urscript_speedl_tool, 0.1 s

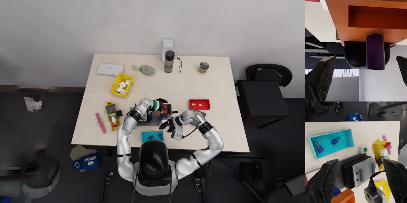R 51 829 205, -64 74 -21, -76 -64 11, 56. L 80 886 356, 76 65 8, -10 -1 99, 76. Camera 1058, -1 91 41, 100 2 0

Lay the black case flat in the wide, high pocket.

speedl(in_tool([0.000, 0.000, 0.000, 0.00, 0.00, 0.00]), a=5) # right
rq_move(79) # right
speedl(in_tool([-0.001, 0.000, 0.030, 0.00, 0.00, 0.00]), a=5) # left
rq_move(15) # left
